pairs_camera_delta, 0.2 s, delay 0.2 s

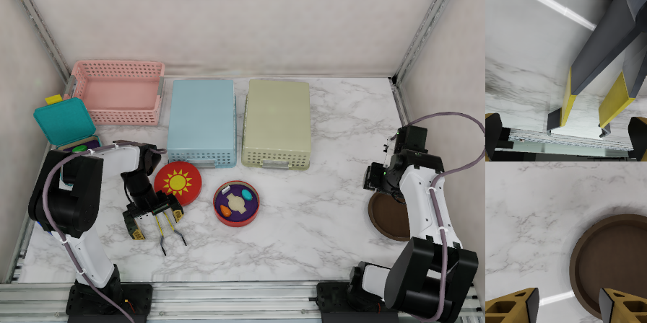R 358 62 948, 7 21 98, 97 23 -12, 45. L -224 180 989, 23 81 54, 87 -42 27, 92. Camera 969, 1 -51 -86

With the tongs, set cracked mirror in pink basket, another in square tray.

R: position x=+0 y=+0 z=+0 rotation rx=-0.1 ry=+0.0 rz=+0.0 grip=-1 | L: position x=-7 y=+3 z=+4 rotation rx=-1.5 ry=-1.2 rz=-1.3 grip=+1
